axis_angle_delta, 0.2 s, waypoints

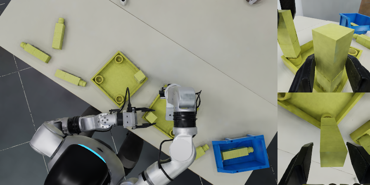R 332 -89 117, 10 7 -99, -54 84 1, 51. L 221 -90 82, 60 -80 -10, -80 -60 0, 42. Camera 228 -22 1043, 4 3 -100, 55 -83 0

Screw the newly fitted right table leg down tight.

right position: 0.0 0.1 -0.6; rotation: 0.14 -0.18 -0.97 0.5; gripper: 0.9
left position: 0.0 0.0 0.0; gripper: 0.0
